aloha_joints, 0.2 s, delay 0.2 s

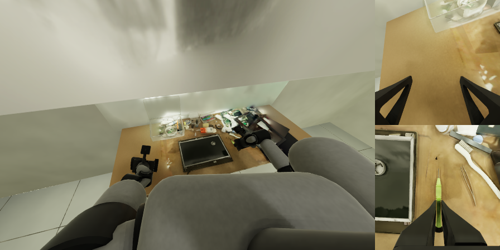R joints 13 41 3 -118 20 68 -16, 456 -303 42, 37 10 -92, 26 -97 0, 9. L joints 55 44 18 -149 27 41 16, 344 280 79, 72 14 -68, -1 -98 -21, 89. Torso joints 678. Base. Camera 64 61 672, 69 -3 -73, -3 -100 2
[0.953, 0.768, 0.322, -2.606, 0.479, 0.715, 0.287, 0.99, 0.219, 0.711, 0.054, -2.064, 0.357, 1.193, -0.272, 0.10, 0.678, 0.000, 0.000, 0.000]

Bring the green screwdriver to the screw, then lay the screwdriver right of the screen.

[0.953, 0.768, 0.322, -2.606, 0.479, 0.715, 0.287, 0.99, -0.034, 0.638, -0.163, -1.899, 0.305, 1.278, -0.282, 0.04, 0.678, 0.000, 0.000, 0.001]
